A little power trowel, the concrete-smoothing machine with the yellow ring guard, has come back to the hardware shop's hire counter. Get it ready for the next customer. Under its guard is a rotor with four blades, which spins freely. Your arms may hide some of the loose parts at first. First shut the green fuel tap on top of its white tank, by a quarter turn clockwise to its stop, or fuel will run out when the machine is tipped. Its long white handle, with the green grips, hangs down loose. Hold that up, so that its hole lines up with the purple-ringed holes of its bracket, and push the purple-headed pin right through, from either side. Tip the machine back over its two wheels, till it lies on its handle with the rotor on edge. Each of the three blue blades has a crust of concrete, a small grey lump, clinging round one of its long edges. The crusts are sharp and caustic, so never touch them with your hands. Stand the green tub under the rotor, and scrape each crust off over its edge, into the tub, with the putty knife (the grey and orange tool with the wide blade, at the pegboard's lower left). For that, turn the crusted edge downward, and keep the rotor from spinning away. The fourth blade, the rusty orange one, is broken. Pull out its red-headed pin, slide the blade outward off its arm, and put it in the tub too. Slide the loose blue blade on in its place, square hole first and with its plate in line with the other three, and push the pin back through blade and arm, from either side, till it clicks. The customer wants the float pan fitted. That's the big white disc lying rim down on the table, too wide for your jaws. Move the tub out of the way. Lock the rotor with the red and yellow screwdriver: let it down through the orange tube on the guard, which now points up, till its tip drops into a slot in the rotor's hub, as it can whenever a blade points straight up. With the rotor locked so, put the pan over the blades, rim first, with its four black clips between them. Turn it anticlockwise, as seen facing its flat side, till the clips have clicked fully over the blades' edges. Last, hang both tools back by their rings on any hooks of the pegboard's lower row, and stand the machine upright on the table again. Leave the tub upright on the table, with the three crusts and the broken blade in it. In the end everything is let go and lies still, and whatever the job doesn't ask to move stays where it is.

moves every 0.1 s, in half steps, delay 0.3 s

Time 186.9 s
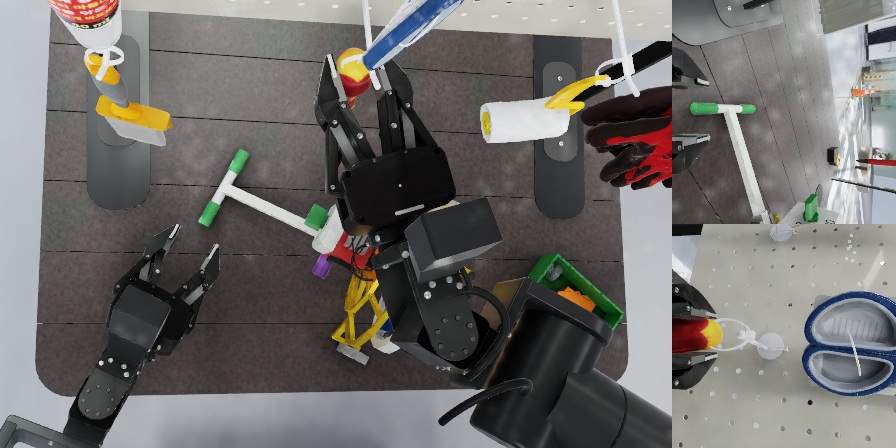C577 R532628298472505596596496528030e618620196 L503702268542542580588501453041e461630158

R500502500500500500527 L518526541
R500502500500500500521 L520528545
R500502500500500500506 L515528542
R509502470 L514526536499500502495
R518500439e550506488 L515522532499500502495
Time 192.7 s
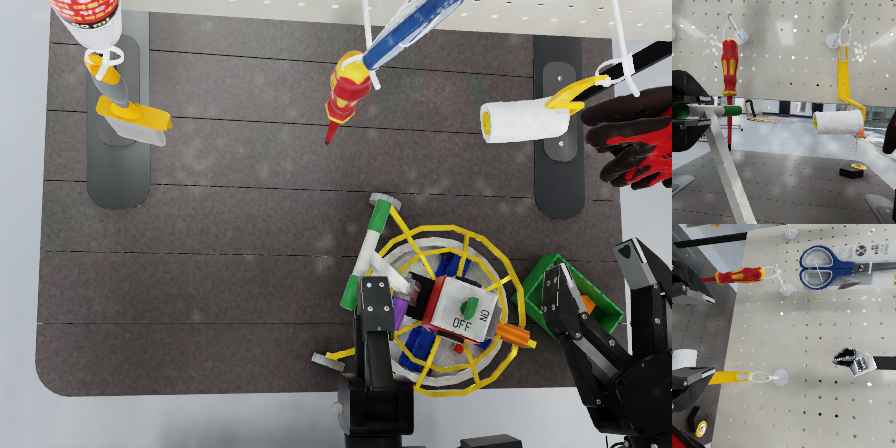C577 R577621260467514594594499533056e672609169 L543652256500502600504600498014e479631176

L497504501
L497502501
L497502501
L496502502
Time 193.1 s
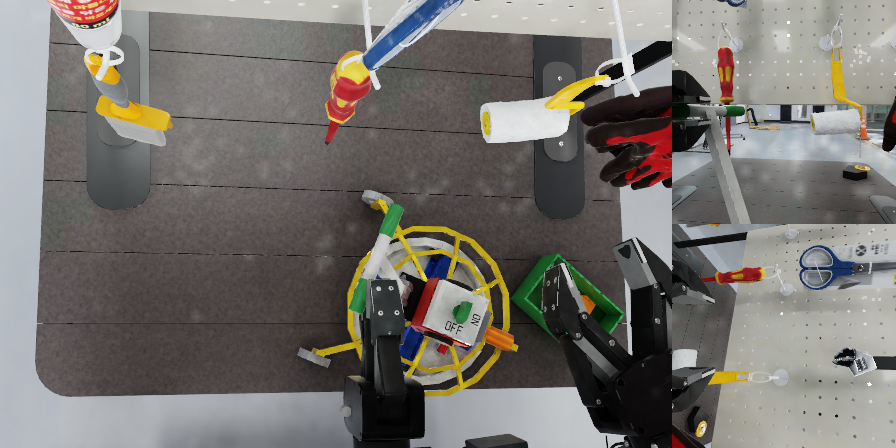C577 R577621260467514594594499533056e672609169 L544652255499500600501600500014e481634173

L496502502
L497502501
L497502501
L497502501
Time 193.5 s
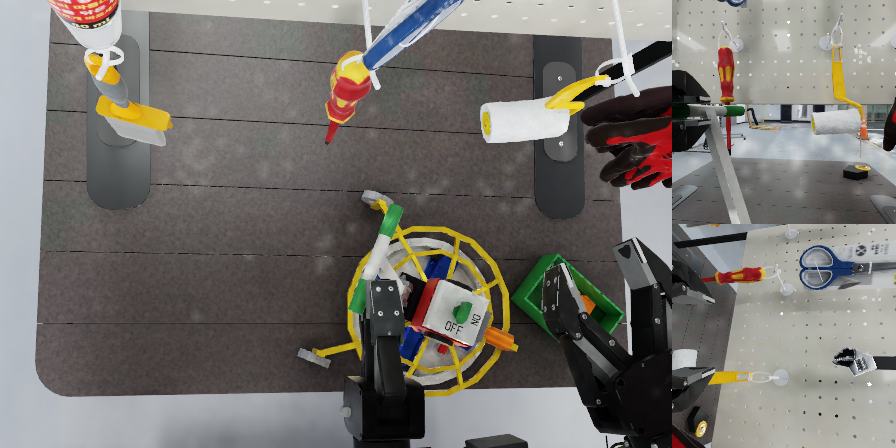C577 R577621260467514594594499533056e672609169 L544652255499500600501600500014e481634173

L496502502497500501527
L496502502497500501527
L499500502500500500521
L501496503503500499505
L501494503
L499494504
L499494504
